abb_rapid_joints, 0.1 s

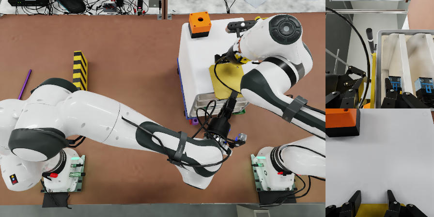R joints 18 -36 25 -142 2 129 33, 354 -226 382, 42 6 -90, 12 -99 -1, 49. L joints -66 32 -32 -100 118 100 -36, 202 -240 372, 88 -47 0, -1 0 -100, 40. Camera -98 20 1039, 36 0 -93, -1 -100 -1
T_ROB_R: MoveAbsJ [17.8,-36.1,24.6,-141.6,2.2,128.7,33.3], vmax, fine, tool0;
T_ROB_R: g_MoveTo 49.5;
T_ROB_L: MoveAbsJ [-65.9,32.0,-32.5,-99.5,117.9,100.4,-36.4], vmax, fine, tool0;
T_ROB_L: g_MoveTo 40.1;

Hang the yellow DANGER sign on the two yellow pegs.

T_ROB_R: MoveAbsJ [17.8,-36.2,25.3,-142.0,2.2,127.6,34.1], vmax, fine, tool0;
T_ROB_R: g_MoveTo 50.2;
